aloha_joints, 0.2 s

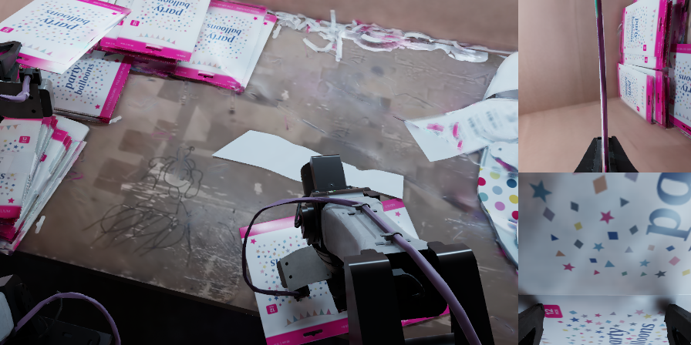R joints 21 87 36 -37 16 -98, 217 -195 18, 12 -25 -96, 87 48 -1, 79. L joints 30 52 39 -11 32 103, 312 305 266, 94 -8 -34, -34 3 -94, 4. Camera -78 -127 833, 46 12 -88, 25 -97 0
[0.520, 0.907, 0.683, -0.193, 0.564, 1.804, 0.04, 0.370, 1.522, 0.635, -0.654, 0.277, -1.712, 0.88]

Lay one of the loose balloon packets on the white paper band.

[0.520, 0.907, 0.683, -0.193, 0.564, 1.804, 0.00, 0.411, 1.560, 0.642, -0.645, 0.276, -1.634, 0.89]
